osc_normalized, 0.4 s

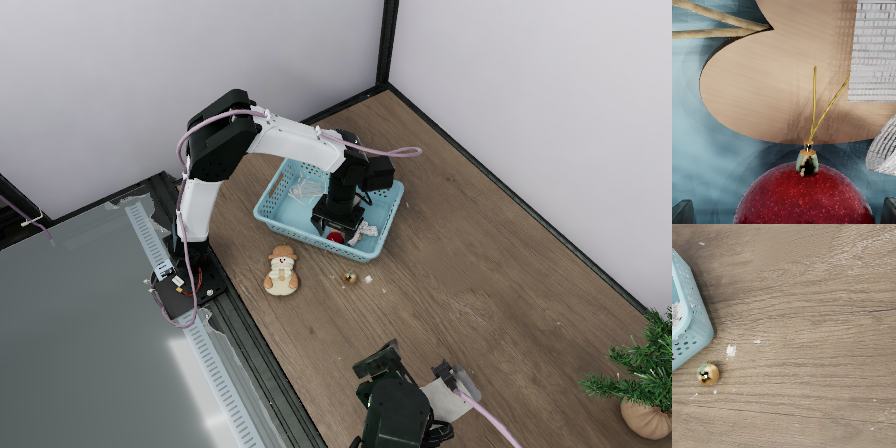R 189 -173 241, 69 40 -60, 10 -88 -46, 94. L 299 176 32, -19 -9 -98, 51 -86 -1, 59. Camera 29 -214 832, 31 44 -84, 82 -57 0

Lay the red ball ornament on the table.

[0.000, 0.000, 0.000, 0.000, 0.000, 0.000, -1.00, -0.007, -0.002, -0.038, 0.001, 0.002, -0.008, -0.27]
